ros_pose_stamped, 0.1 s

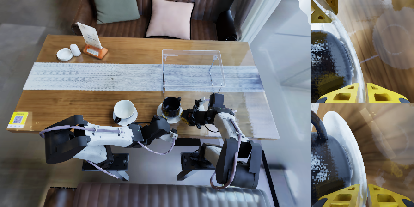R 197 -135 74, 30 71 -63, -35 -54 -77, 6. L 175 -38 77, 65 -43 -63, -53 34 -78, 6. Camera -152 22 873, 47 -3 -88, -1 -100 2
right_pose: {position: {x: 0.1972, y: -0.1349, z: 0.0743}, orientation: {x: -0.875, y: 0.227, z: -0.061, w: 0.424}}
right_gripper: {position: 0.0062}
left_pose: {position: {x: 0.1751, y: -0.0384, z: 0.0771}, orientation: {x: -0.432, y: 0.792, z: -0.380, w: 0.203}}
left_gripper: {position: 0.0056}

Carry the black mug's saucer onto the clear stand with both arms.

right_pose: {position: {x: 0.1964, y: -0.1524, z: 0.1211}, orientation: {x: -0.868, y: 0.228, z: -0.108, w: 0.427}}
right_gripper: {position: 0.0000}
left_pose: {position: {x: 0.1748, y: -0.0571, z: 0.1217}, orientation: {x: -0.387, y: 0.810, z: -0.395, w: 0.197}}
left_gripper: {position: 0.0000}
